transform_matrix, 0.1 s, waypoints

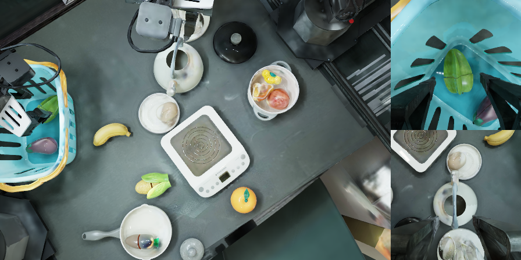R 118 -114 175, -22 21 -95, 72 69 -1, 43. L 206 216 65, 8 -33 -94, -98 -21 0, 59. Camera -125 3 703, 11 -8 -99, -58 -82 0
right matrix: -0.659 0.720 -0.216 0.118 0.688 0.694 0.212 -0.114 0.303 -0.009 -0.953 0.175; gripper: 0.043
left matrix: 0.198 -0.977 0.076 0.206 -0.919 -0.212 -0.331 0.216 0.340 -0.005 -0.940 0.065; gripper: 0.059

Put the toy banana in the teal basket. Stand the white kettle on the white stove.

right matrix: -0.654 0.725 -0.216 0.118 0.694 0.689 0.209 -0.114 0.301 -0.013 -0.954 0.175; gripper: 0.042
left matrix: 0.170 -0.982 0.086 0.205 -0.920 -0.189 -0.342 0.209 0.352 -0.021 -0.936 0.069
